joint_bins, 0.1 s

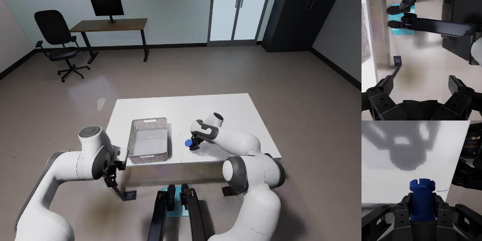R joints -23 33 31 -104 16 133 34, 649 -117 93, 0 47 -88, -100 -4 -3, 30. L joints 1 -43 0 -145 1 103 44, 327 259 321, 1 1 -100, -100 -3 -1, 85. Camera -55 -58 1075, 70 1 -71, -2 -100 -3

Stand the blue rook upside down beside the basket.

123 135 135 128 139 131 119 0 128 128 128 128 128 128 128 255
